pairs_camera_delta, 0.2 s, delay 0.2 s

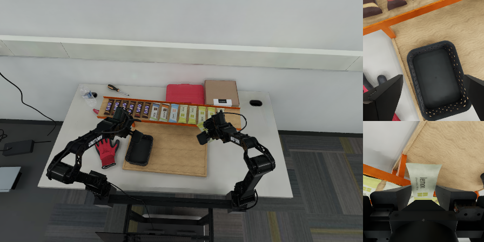R 152 70 1123, -29 5 96, -86 41 -29, 44. L -279 65 1067, 16 13 98, 90 38 -20, 64. Camera 1213, 3 -50 -86

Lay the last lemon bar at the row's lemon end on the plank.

R: position x=+55 y=-36 z=+1 rotation rx=+0.1 ry=+4.7 rz=+7.8 grip=-14 | L: position x=+0 y=+0 z=+0 rotation rx=+0.0 ry=+0.0 rz=-0.1 grip=+1
